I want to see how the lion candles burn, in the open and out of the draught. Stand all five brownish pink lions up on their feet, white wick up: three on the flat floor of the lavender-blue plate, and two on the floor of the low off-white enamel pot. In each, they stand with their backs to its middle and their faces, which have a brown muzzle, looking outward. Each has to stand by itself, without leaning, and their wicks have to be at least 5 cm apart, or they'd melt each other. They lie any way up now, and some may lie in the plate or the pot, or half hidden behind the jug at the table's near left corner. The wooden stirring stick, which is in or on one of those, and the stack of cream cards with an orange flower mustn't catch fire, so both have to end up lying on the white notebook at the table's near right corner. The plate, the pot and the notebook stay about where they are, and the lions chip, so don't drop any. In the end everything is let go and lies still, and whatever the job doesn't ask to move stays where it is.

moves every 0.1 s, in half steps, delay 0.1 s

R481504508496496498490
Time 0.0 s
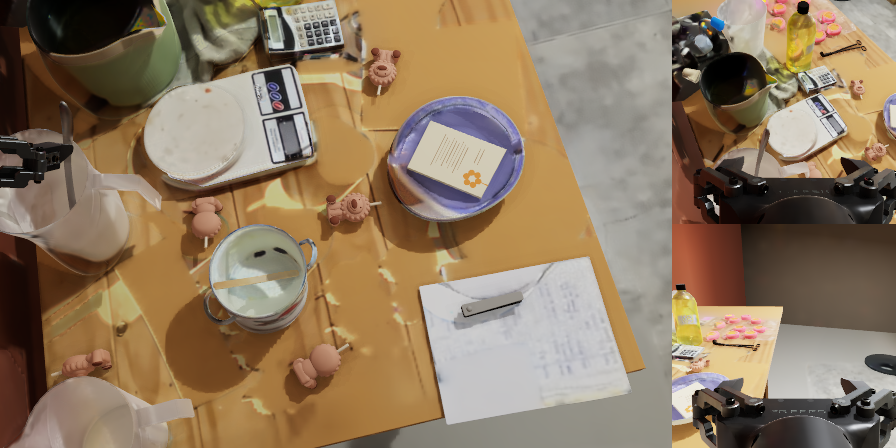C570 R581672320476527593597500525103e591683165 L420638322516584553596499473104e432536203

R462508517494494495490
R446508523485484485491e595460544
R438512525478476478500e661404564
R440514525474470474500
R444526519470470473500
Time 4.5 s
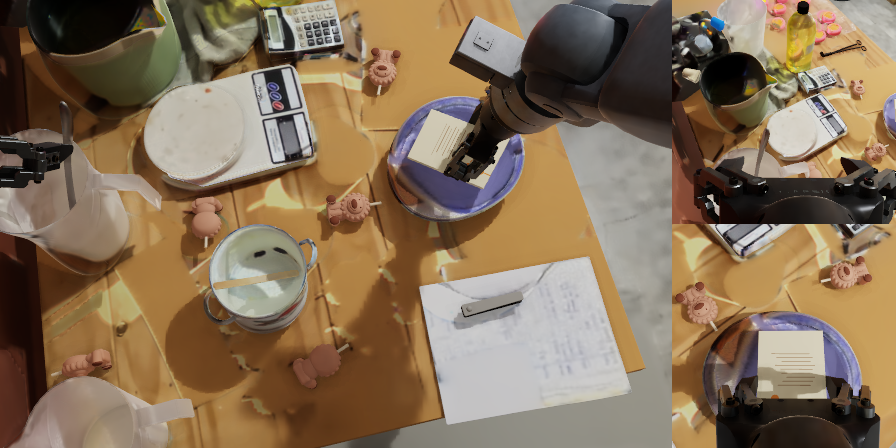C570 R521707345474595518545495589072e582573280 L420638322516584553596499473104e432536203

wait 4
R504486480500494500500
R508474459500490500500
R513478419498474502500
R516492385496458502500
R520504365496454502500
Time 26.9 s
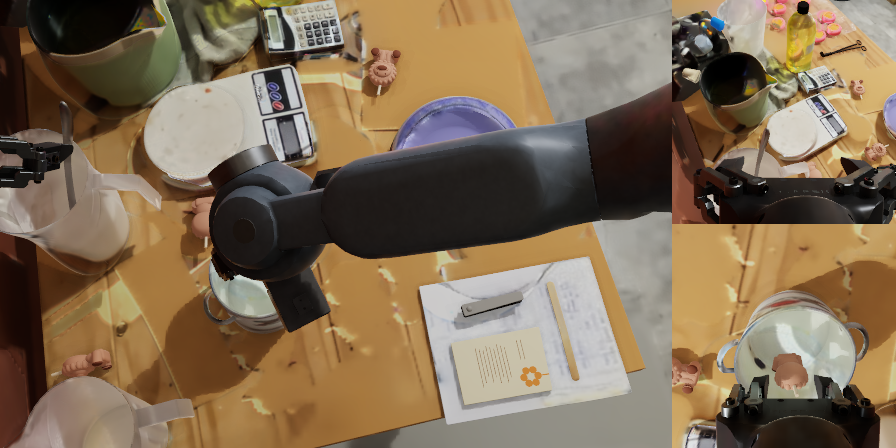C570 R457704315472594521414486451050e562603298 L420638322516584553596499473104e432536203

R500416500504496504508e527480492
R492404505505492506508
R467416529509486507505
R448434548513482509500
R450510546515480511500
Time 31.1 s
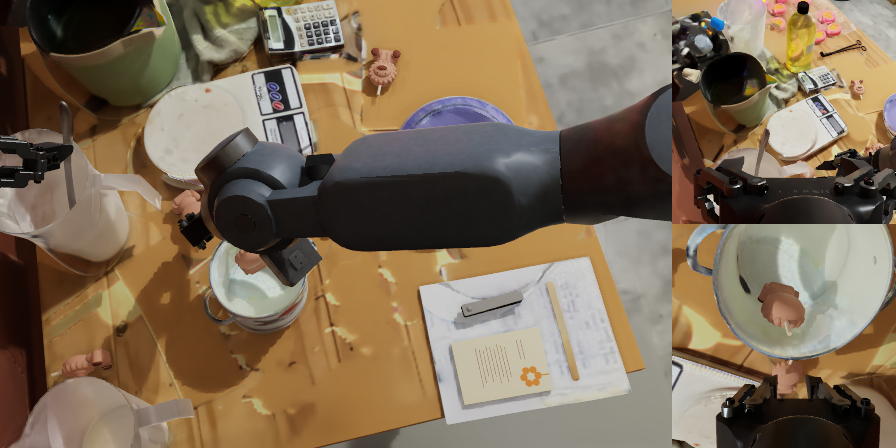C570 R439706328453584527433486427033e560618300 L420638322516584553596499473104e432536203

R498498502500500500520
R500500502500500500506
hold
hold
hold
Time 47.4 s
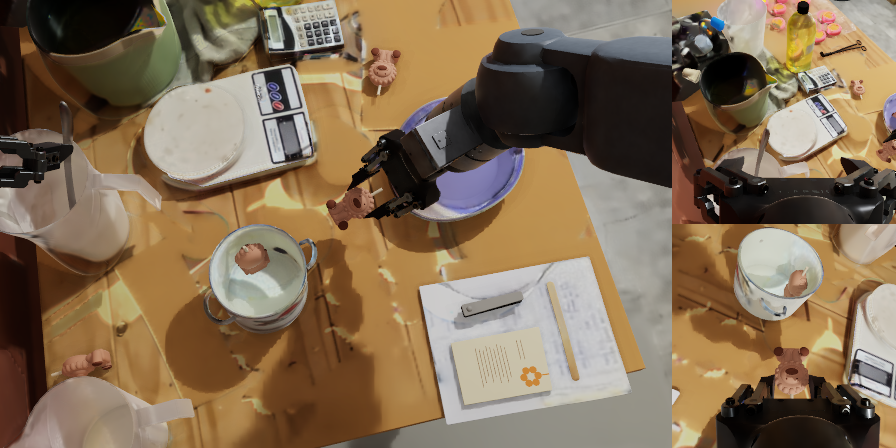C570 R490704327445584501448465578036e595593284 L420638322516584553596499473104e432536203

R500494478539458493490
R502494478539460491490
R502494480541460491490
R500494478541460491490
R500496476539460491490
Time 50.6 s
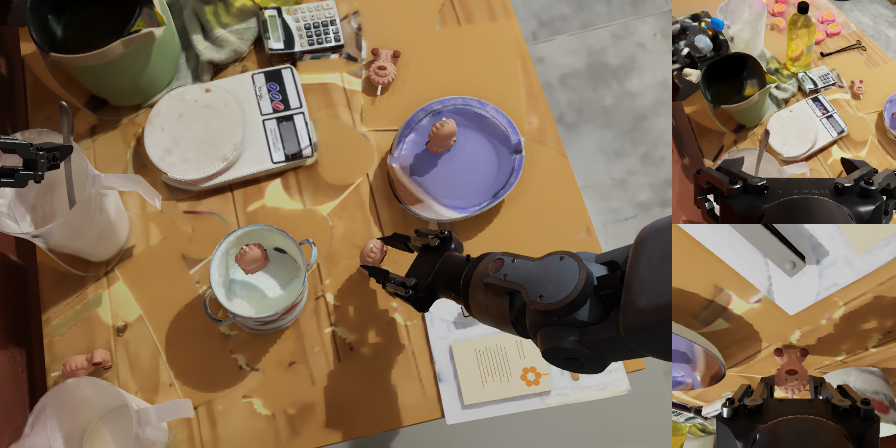C570 R492706315435564540449500414036e589579281 L420638322516584553596499473104e432536203

R500506498
R500508498e508512503
R500508498e510514503
R500500500
R500500500500500500500
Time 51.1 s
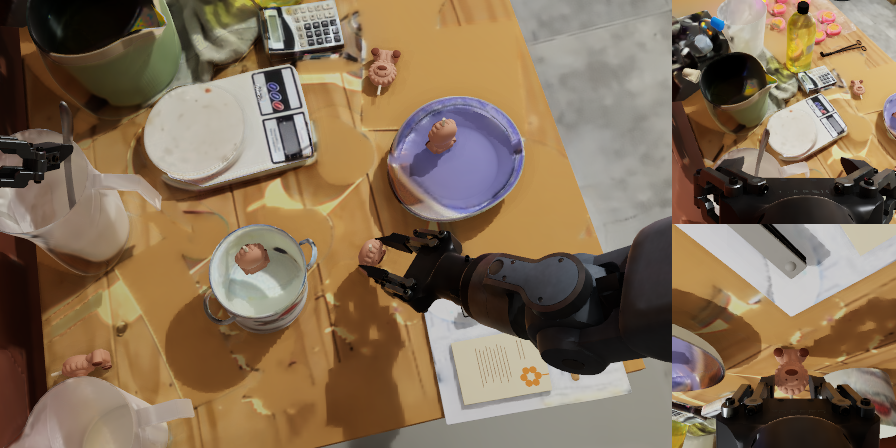C570 R492706316434564540449501414036e590581282 L420638322516584553596499473104e432536203

hold
hold
hold
hold
R500502500500500500515 L516494501500502500460
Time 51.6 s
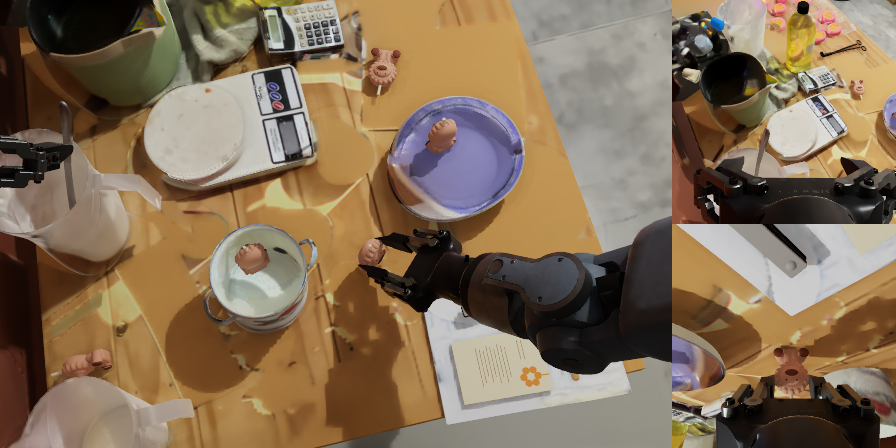C570 R492706316434564540449501414036e590581282 L420638322516584553596499473104e432536203

R500500500500500500515 L530490503498504502460
R500500500500500500512 L562512501495512508462e492502501
L584536501491522511482e483502515
L603560493487536513493
L601572491484546519500
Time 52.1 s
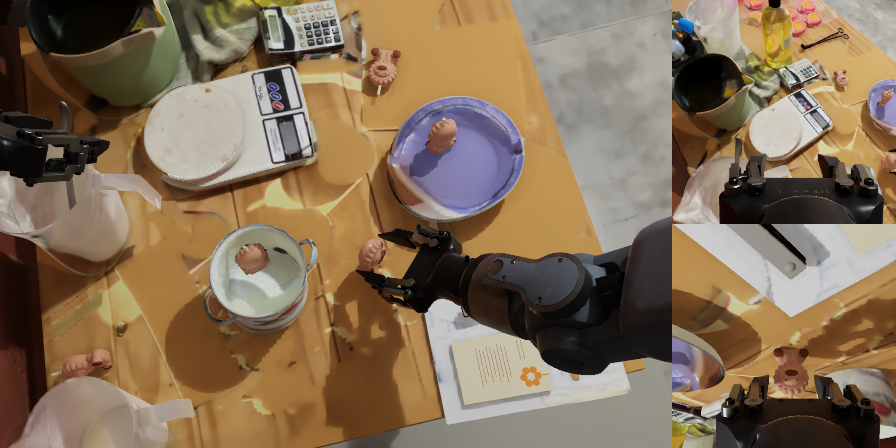C570 R492706315434564540449501414050e591581281 L434642322517587547592503461058e431536205

R513486491 L593572488483550517500e478502574
R527472484 L585566489483552515500e467506579
R554454483502498498500 L577556495487552511500
R575442488 L573552494487554511500
R600442503505500494500 L565550494489554509500
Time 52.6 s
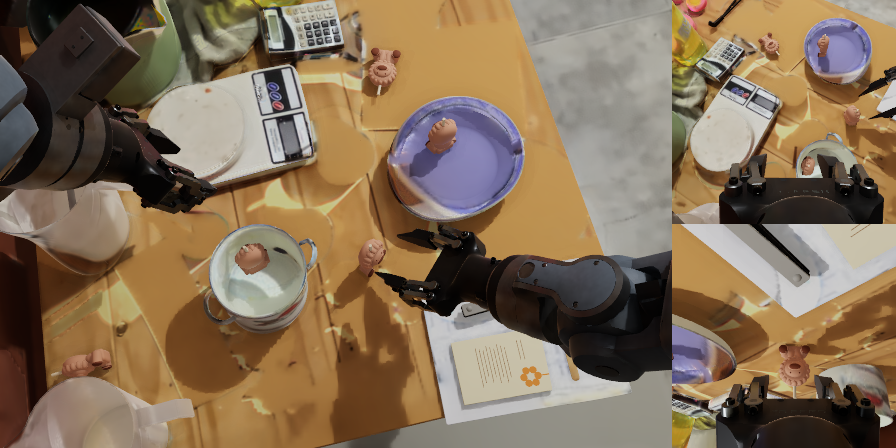C570 R498701313434564540449501414050e595576275 L453657320520594528568507427057e428536222

R615448514507502493500 L563548495491554507500e479522580
R623456519502504496500e571472378 L559548495491554507500e473526580
R623460521498504502500e564486381 L561544495492554505500
R612468524498502504500 L561544495494554505500
R600478525498502504500 L557544495495554506500e502530574
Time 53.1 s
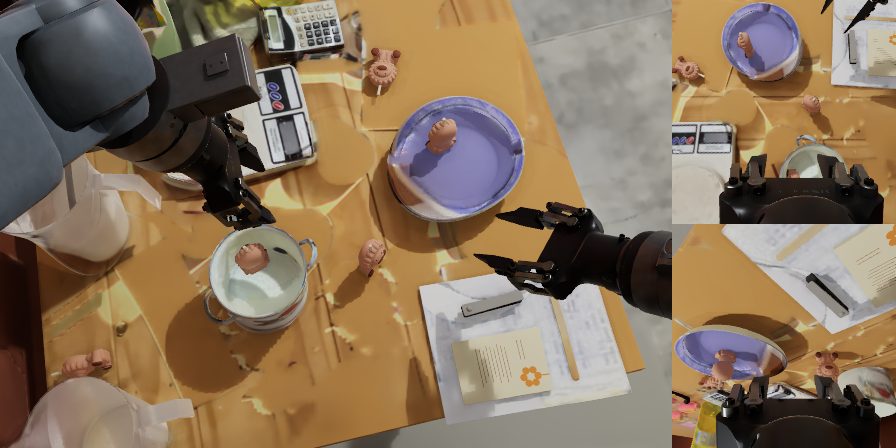C570 R528689315435565540449502414050e613566245 L470671317521597507518503402057e427542244

R577486521 L557546493496554504500e493536576
R561492517 L561546493496554502500
R529496509 L559550491498556504500
R510498505 L559552491500556504500e520540570
L553560493500546504500e508550571
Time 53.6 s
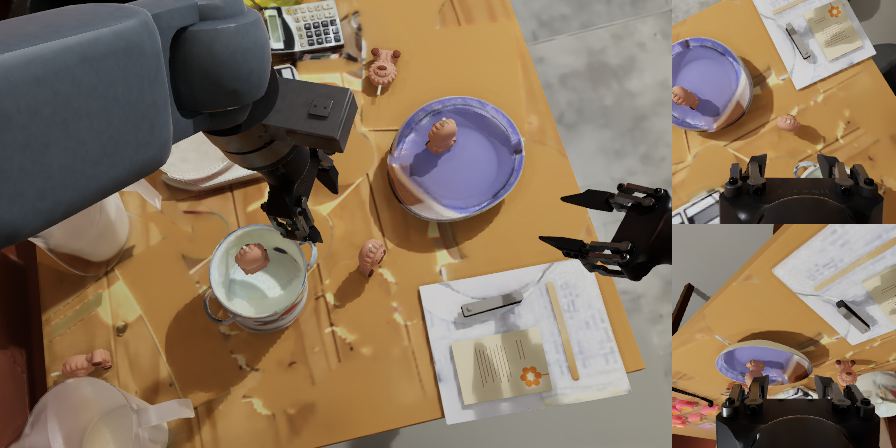C570 R543687318435564540448501415050e617566236 L484683315517598495468501405057e431549262

L551566492498536502500
L533562493500522500500
L514554495500510500500e486542543
L502530496e476532526
L505512494
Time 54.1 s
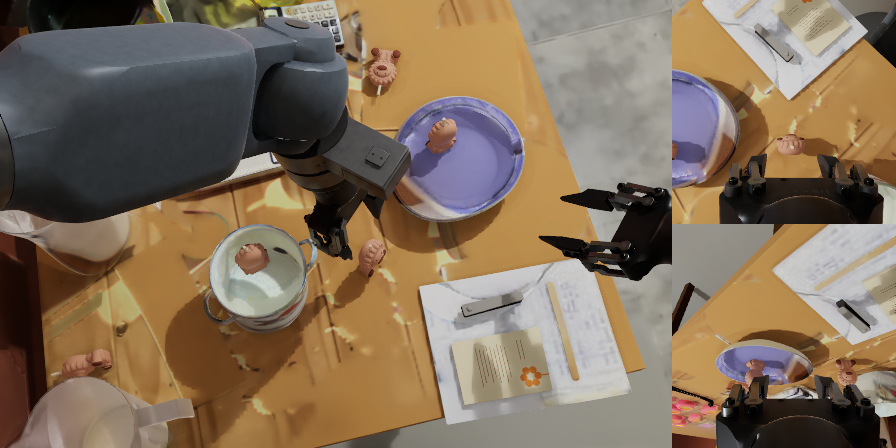C570 R543687318435564540448501414050e617566236 L492697314513599492447500415057e433559275

hold
hold
hold
L502518500
L504538500
L505546494e483538531
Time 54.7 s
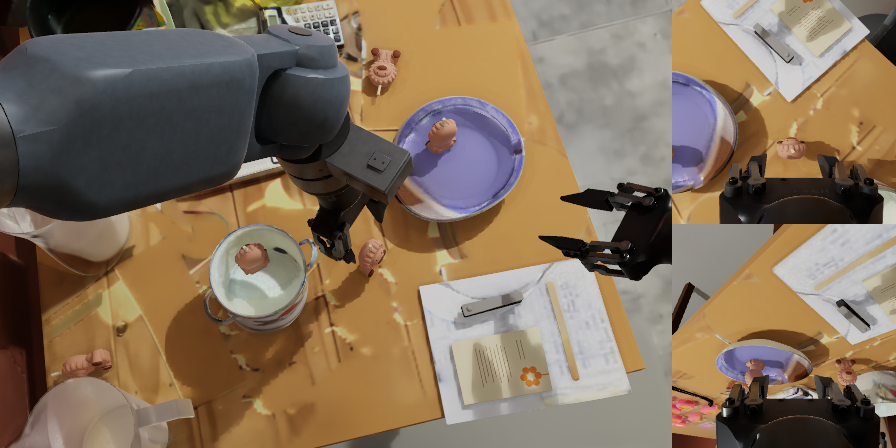C570 R543686318435564540448501414050e617566236 L493700314514599491447500415057e432562277

L503544494e475542530
L508532495
L506524495
L502512500500498500472e487516509
L500504500500500500472e486512505
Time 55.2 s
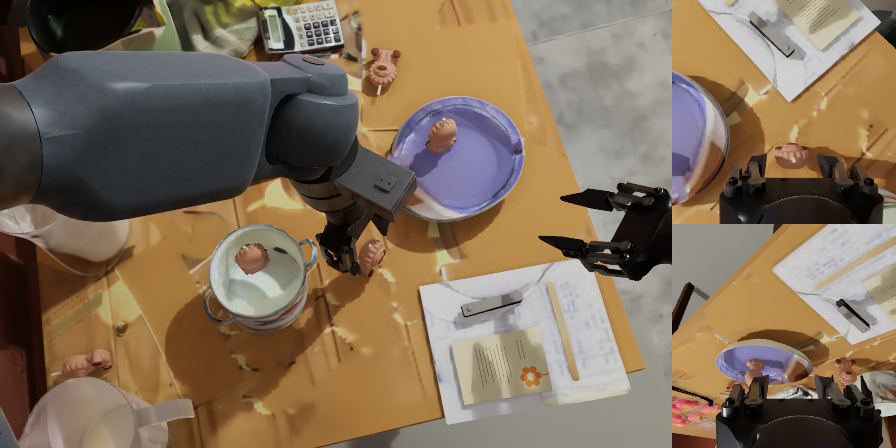C570 R543686318435564540448501414050e617566236 L493709313514599491447500415053e430569283

L502500498500500498480
L502500498500500500493
L500500498500500500493
L500500498500500500493
L502488498
L502476500
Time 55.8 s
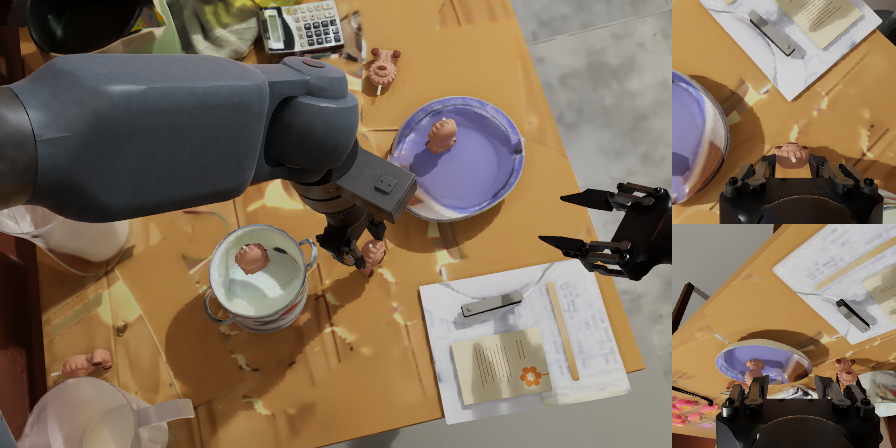C570 R543686318435564540448501414050e617566236 L493709313514599491447500415036e428570283

L500462502
L498456502e473492484
L500472500e477500492
L502492500
hold
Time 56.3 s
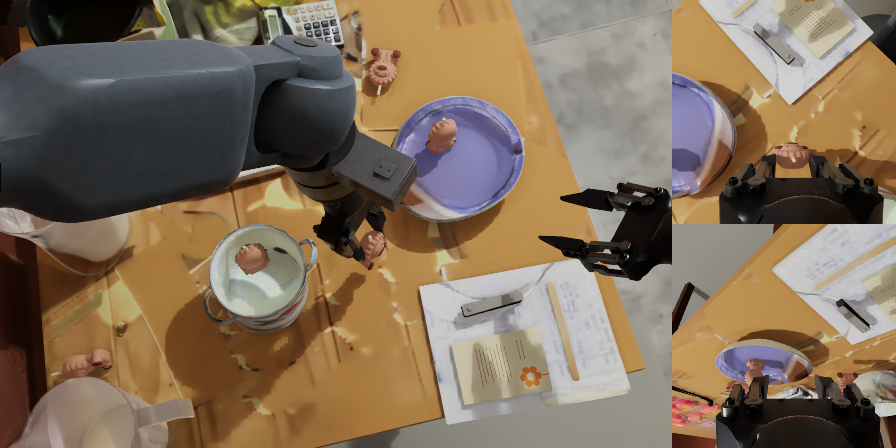C570 R543686318435564540448501414050e617566236 L494701313514599492447500415036e425568280

hold
hold
L498474500494504503477
L498448498487506507490
L487430507481514514490
L470428503470522520490
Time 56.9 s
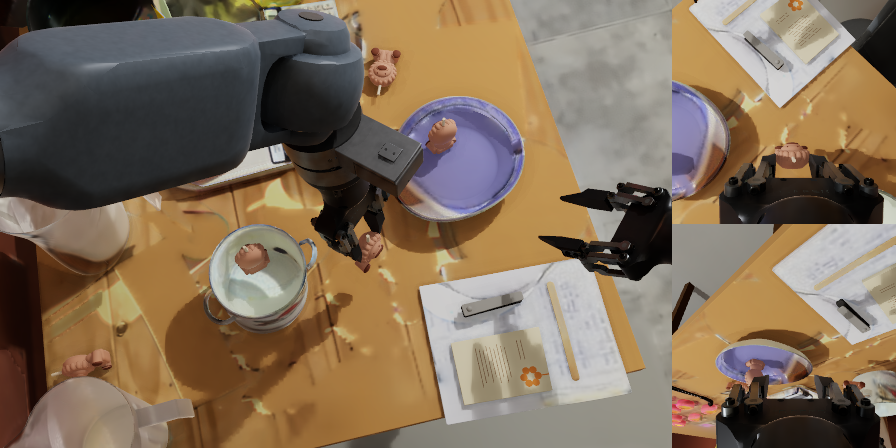C570 R543686318435564540448501414050e617566236 L493697311511598485445494417036e426567280

L449426506468526519490e526514520
L433428504467528515490e516520519
L424428495475528506490
L418430493486526499490
L411424480501522488490
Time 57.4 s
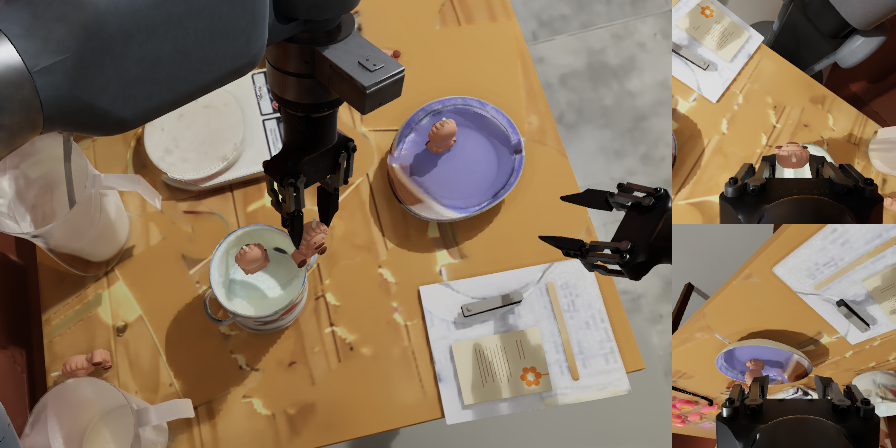C570 R543686318435564540448501414050e617566236 L476676308489590457427463442036e430566280

L404422474516518483490
L445480459522512476490
L490540451528510474490e439460410
L504590456524510478490e466482451
L498612474521506484490
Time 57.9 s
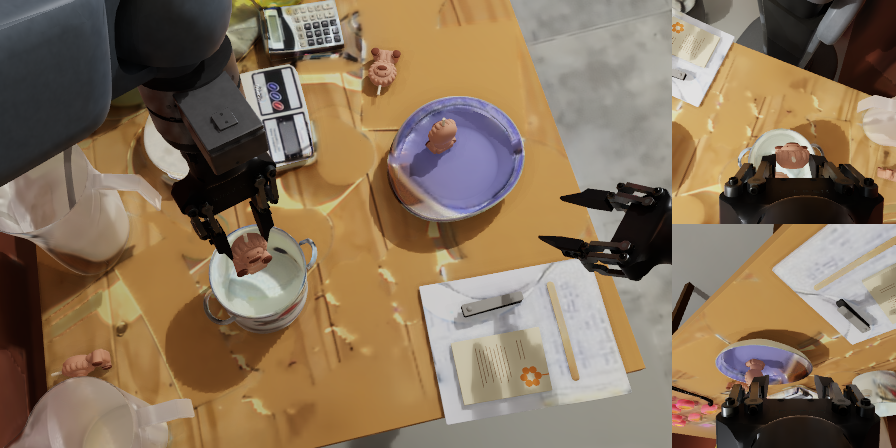C570 R543686318435564540448501414050e617566236 L464672303502597476415489448036e417553260

L498616480511504489490
L500608482505502492490
L501594490
L499582490
L498560496
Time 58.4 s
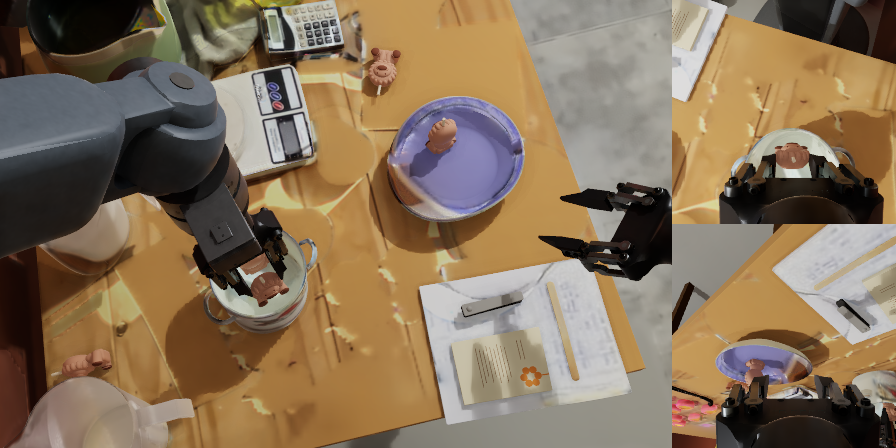C570 R543686318435564540448501414050e617566236 L464699301509599485414500450036e413559265

L498544496e516514527
L500522500e513504513
L498508502
hold
hold
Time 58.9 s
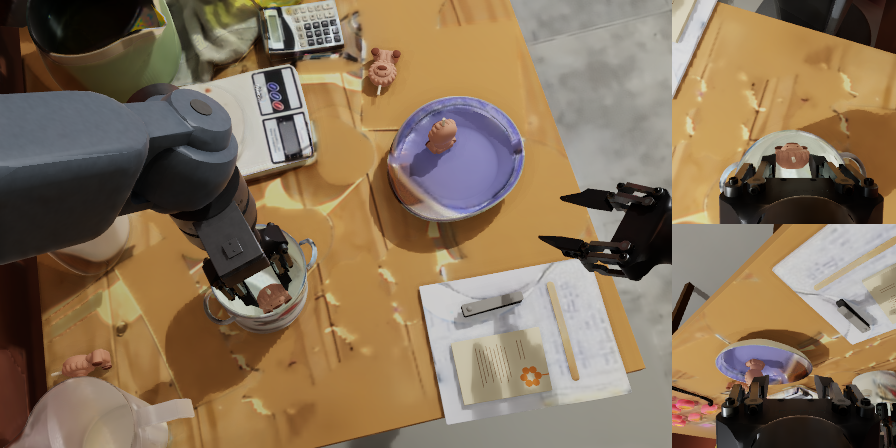C570 R543686318435564540448501414050e617566236 L464706300509598484414500450036e415562270

hold
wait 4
L500502500502500500504
L500504500
L500504496500500500490
L500506498
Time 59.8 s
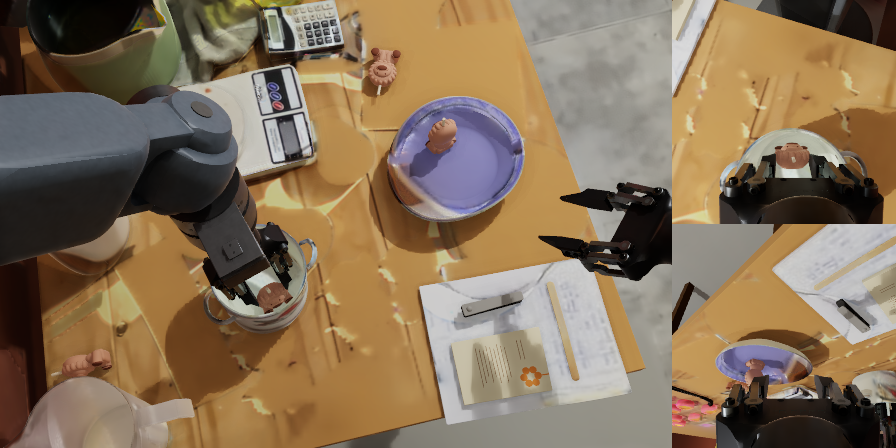C570 R543686318435564540448501414050e617566236 L464707300509599485414500449036e415562271

L500506498500500500504
L500506498
L500506500500500500490
L500506500
L500506502500500500504
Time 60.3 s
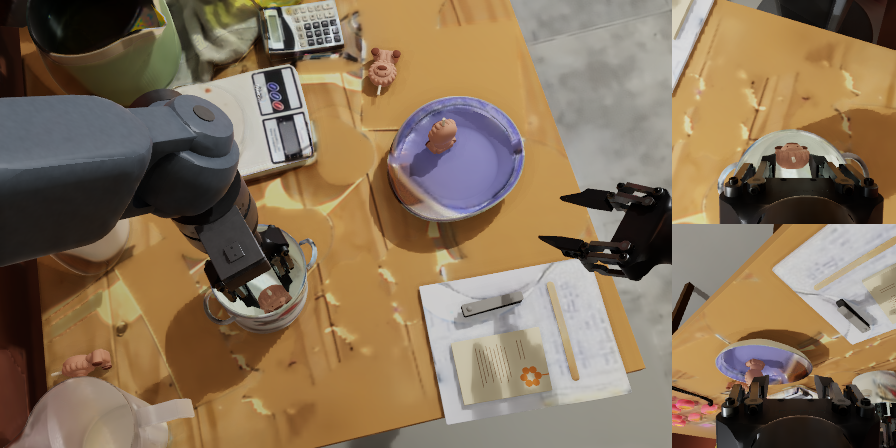C570 R543686318435564540448501414050e617566236 L464708300509598485414500450036e415563271

L500500500
L500500500500500500490
L500498500
L500496500500500500504
hold
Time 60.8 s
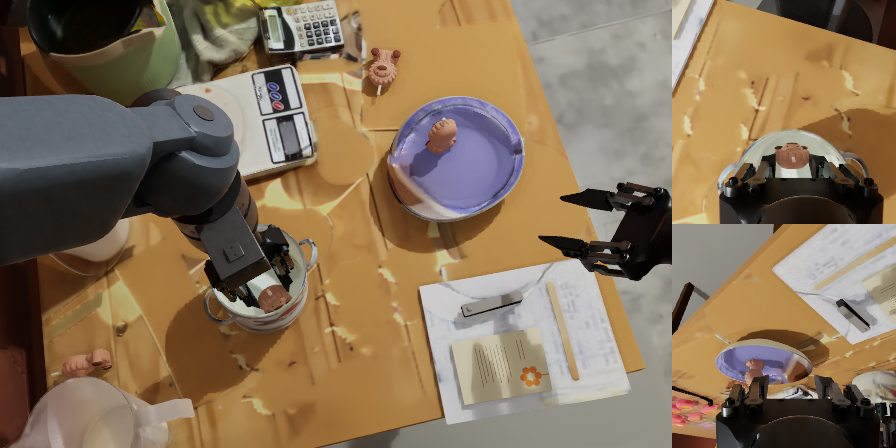C570 R543686318435564540448501414050e617566236 L464708300509598485414500450036e415563271

L500498500500500500490
hold
L500498500500500500504
L500498500500500500515
L500500500500500500514
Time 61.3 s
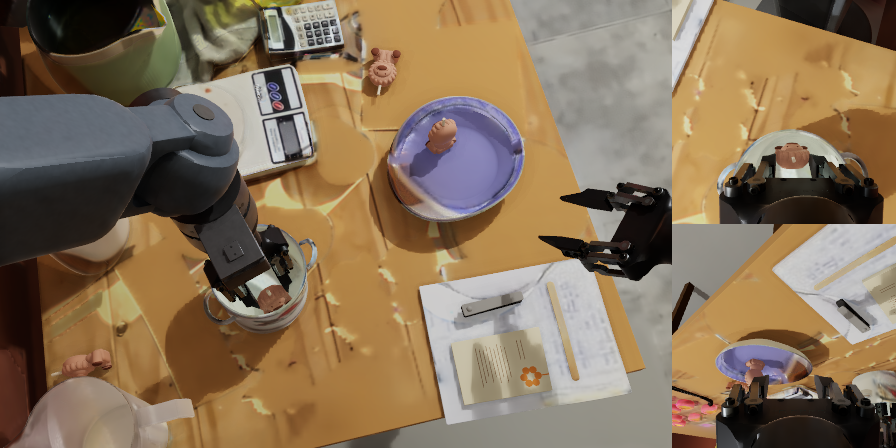C570 R543686318435564540448501414050e617566236 L464708300509598485414500450036e415563271

L500500500500500500511
hold
hold
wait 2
L498480502
L497460506
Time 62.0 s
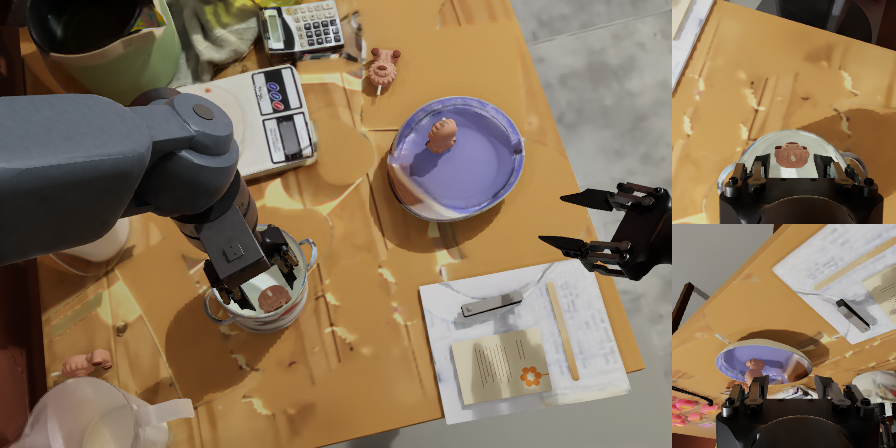C570 R543686318435564540448501414050e617566236 L463707300509598484414500450049e415562270

L491430509494492503500
L483412509487484509500
L469418513481476516500
L457432508474468524500
L445448505475464530500
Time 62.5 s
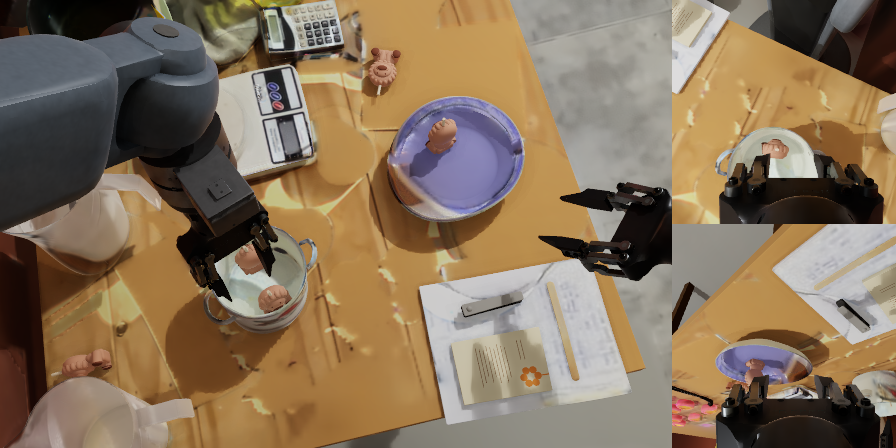C570 R543686318435564540448501414050e617566236 L458689299503596471422484439049e418556265

L442458503477462530500
L432470494481462532500
L427478490487462537500
L425488481493462540500
L422492479499464540500
